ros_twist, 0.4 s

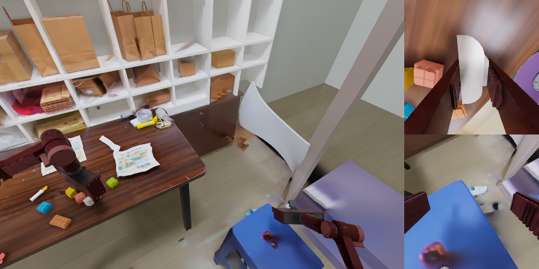R 610 -390 -153, 61 2 -79, -1 -100 -4, 92. L 561 393 43, 0 0 -100, -49 -87 0, 23. Base. Camera 182 1 692, 75 -1 -66, -1 -100 1

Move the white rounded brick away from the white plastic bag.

right_twist: {linear: {x: 0.000, y: 0.000, z: 0.000}, angular: {x: 0.00, y: 0.00, z: 0.00}}
right_gripper: {position: 0.092}
left_twist: {linear: {x: -0.001, y: 0.004, z: -0.036}, angular: {x: -0.02, y: 0.02, z: 0.00}}
left_gripper: {position: 0.018}
cmd_vel: {linear: {x: 0.000, y: 0.000}, angular: {z: 0.000}}
